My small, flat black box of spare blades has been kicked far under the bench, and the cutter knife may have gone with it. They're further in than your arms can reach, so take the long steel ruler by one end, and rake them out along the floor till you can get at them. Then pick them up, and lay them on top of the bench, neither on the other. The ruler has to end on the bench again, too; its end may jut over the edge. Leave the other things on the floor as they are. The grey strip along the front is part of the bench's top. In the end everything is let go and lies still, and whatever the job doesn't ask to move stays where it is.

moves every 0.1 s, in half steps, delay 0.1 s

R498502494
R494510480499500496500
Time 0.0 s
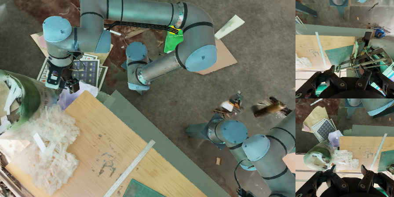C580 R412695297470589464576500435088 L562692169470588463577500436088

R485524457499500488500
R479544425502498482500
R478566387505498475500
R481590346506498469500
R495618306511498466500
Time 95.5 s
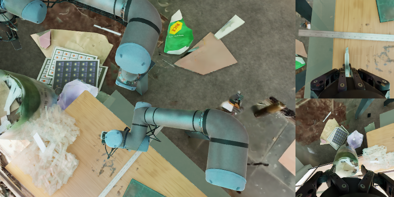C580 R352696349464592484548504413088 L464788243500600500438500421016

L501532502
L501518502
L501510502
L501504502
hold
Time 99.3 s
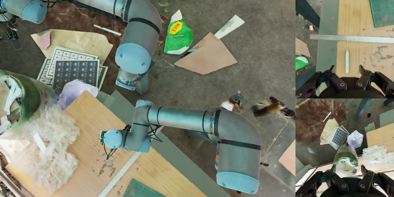C580 R352696349464592484548504413088 L472775252502600504436504423088

L707524672519510485500
L659520622514506488500
L685526614514508486500
L705530608515508483500
L700530597515508483500
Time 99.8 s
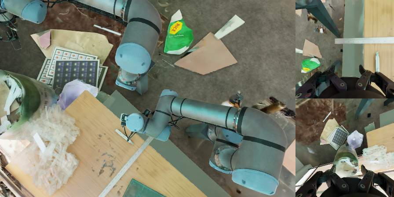C580 R352696349464592484548504413088 L498778272508599511434514426088

L655524570510506486500
L601516543508504490500
L556510523504502495500
L528506510
L513504506
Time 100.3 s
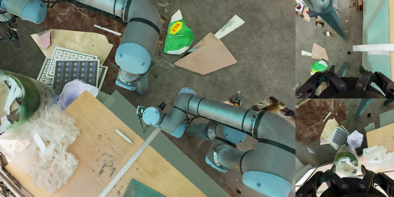C580 R352696349464592484548504413088 L516781280514598516433521428088

L507502503
L504502502
hold
hold
hold
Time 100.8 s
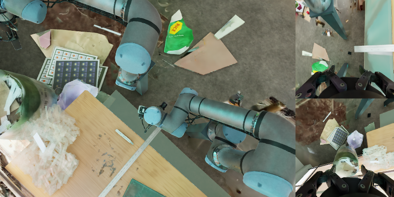C580 R352696349464592484548504413088 L517781281514598516433522429088

L497508507
L496536529496502498500
L498580562489502495500
L505630598483502492500
L520680626476502492500
L543724647471502493500
L542684616475502495500
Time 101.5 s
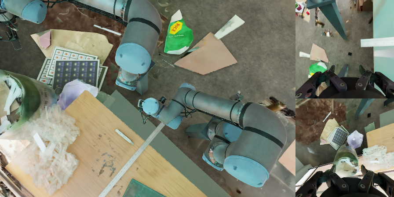C580 R352696349464592484548504413088 L518798294518598509433518428088

L565706615472502497500
L588720607471502500500
L575678580477502501500
L594692572473502503500
L604694555473504506500
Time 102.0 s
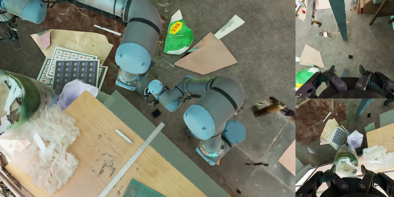C580 R352696349464592484548504413088 L530831311519598494433508427088

L613694542474504508500
L607676527477504508500
L587636514481502508500
L558590504487502506500
L533554499492500503500
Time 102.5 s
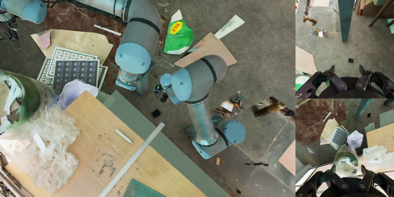C580 R352696349464592484548504413088 L543853316515597483431498427088

L518528498
L508514497
L503506498
L500504500
hold
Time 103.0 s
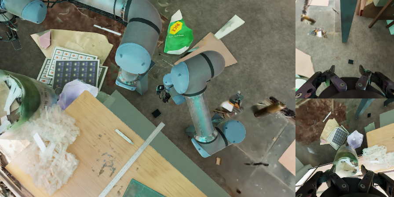C580 R352696349464592484548504413088 L546857315515597481431496427088

L495508503500498500500
L484524513499492503500
L471552524502480506500
L451590538501466509500
L433630547502452513500
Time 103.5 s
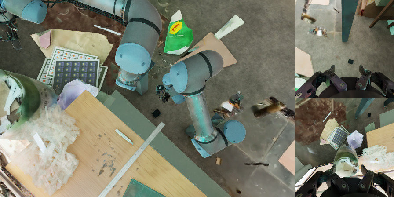C580 R352696349464592484548504413088 L543861318514597482435495424088

L418672550503438515500
L407710545502428518500
L401744532503418519500
L424696520503434515500
L427716503503430515500
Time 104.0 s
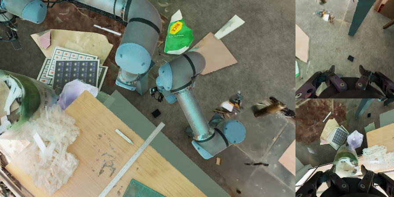C580 R352696349464592484548504413088 L531890325511599487465492407088

L433734482504424514500
L437764460506414516500
L454714461503430512500
L463724441504426514500
L478726423504426514500
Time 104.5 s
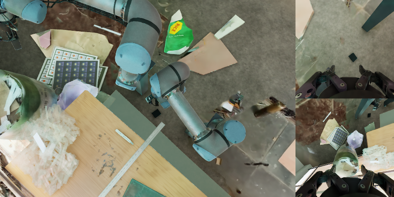C580 R352696349464592484548504413088 L522924321507599493504493400088

L489738404506420513500
L496686418505438511500
L506678409506438508500
L514664406506442508500
L520654405506444508500
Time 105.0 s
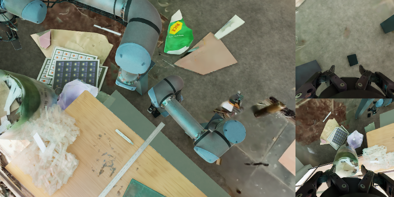C580 R352696349464592484548504413088 L521957308503600498541497409088

L523634412504450507500
L521600431503462505500
L517564453502474503500
L510536472501486502500
L504518485501492502500
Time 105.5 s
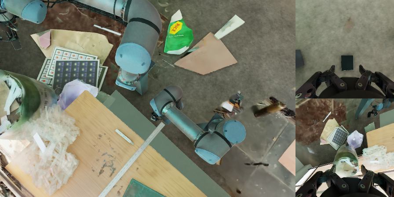C580 R352696349464592484548504413088 L524971298501600500557500418088

L500508493
L498502497
hold
hold
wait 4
L499522503
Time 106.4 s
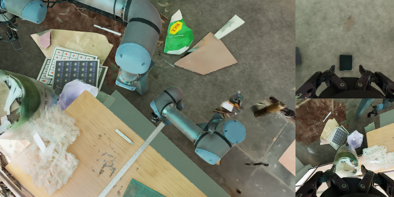C580 R352696349464592484548504413088 L524972297500600500558500419088

L496568505
L497610502
L499620498
L501596497
L502564496
L502536496
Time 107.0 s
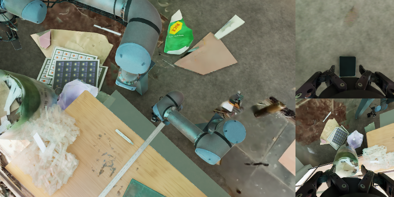C580 R352696349464592484548504413088 L523986298500600500558500419088

L503518498
L503510498
L503504498
hold
hold
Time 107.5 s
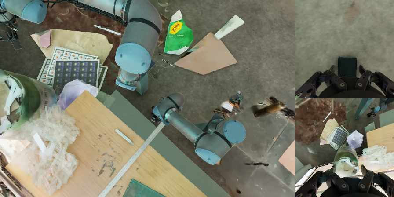C580 R352696349464592484548504413088 L524988297500600500558500419088

hold
hold
hold
L498496504
L496498505
L497498502
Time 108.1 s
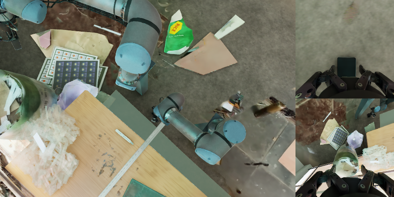C580 R352696349464592484548504413088 L524988297500600500558500419088

L497500502
hold
hold
hold
hold
hold
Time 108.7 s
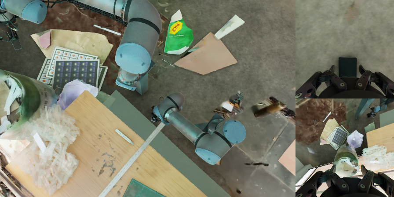C580 R352696349464592484548504413088 L523988298500600500558500419088

L502500496500500500460
L503500498500500500460
L503500498500500500460
hold
L502500499500500500460
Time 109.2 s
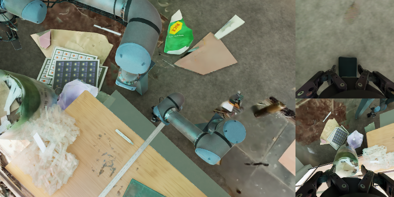C580 R352696349464592484548504413088 L523988298500600500558500419066

L502500499500500500460
L502502499500500500460
L500502500500500500460
L500502500500500500460
hold
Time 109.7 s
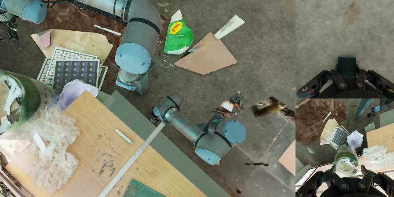C580 R352696349464592484548504413088 L523988297500600500558501419064

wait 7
L502496503497502499490
L507484514496508501490
L513462530493518500490
L522436550489528502490
L529404572486540504490
L542374585482552505490
L558344594480562506490
